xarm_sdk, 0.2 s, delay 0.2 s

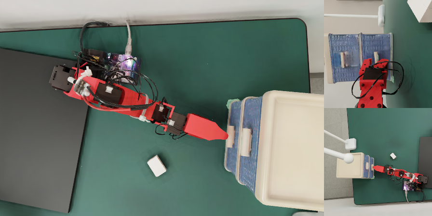R 244 -43 40, 98 -17 -7, -6 2 -100, 25. Camera 167 -31 432, -5 4 -100, 98 17 -5
arm.set_servo_cartesian([244.4, -42.5, 40.5, -93.8, 0.5, -99.9])
arm.set_gripper_position(276)

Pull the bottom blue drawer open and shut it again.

arm.set_servo_cartesian([256.6, -40.6, 39.5, -93.8, 0.8, -99.1])
arm.set_gripper_position(0)
